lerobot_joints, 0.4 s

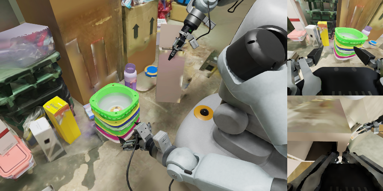R joints 14 27 -58 126 -56 38 -24, 346 -19 444, 13 64 -76, -52 70 49, 9. L joints 119 -69 -48 -118 -27 -8 10, 297 339 325, 92 -9 -37, -9 -100 1, 91. Camera -55 651 1053, 42 -51 -74, -77 -64 0
{"right_j1.pos": 13.7, "right_j2.pos": 26.5, "right_j3.pos": -58.1, "right_j4.pos": 126.2, "right_j5.pos": -56.2, "right_j6.pos": 38.0, "right_j7.pos": -24.1, "right_grip.pos": 10, "left_j1.pos": 119.2, "left_j2.pos": -68.8, "left_j3.pos": -48.1, "left_j4.pos": -118.0, "left_j5.pos": -27.0, "left_j6.pos": -8.0, "left_j7.pos": 9.8, "left_grip.pos": 99}

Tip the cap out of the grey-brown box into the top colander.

{"right_j1.pos": 16.2, "right_j2.pos": 32.4, "right_j3.pos": -51.5, "right_j4.pos": 128.6, "right_j5.pos": -29.5, "right_j6.pos": 14.7, "right_j7.pos": -34.8, "right_grip.pos": 0, "left_j1.pos": 119.2, "left_j2.pos": -68.8, "left_j3.pos": -48.1, "left_j4.pos": -118.0, "left_j5.pos": -27.0, "left_j6.pos": -8.0, "left_j7.pos": 9.8, "left_grip.pos": 100}
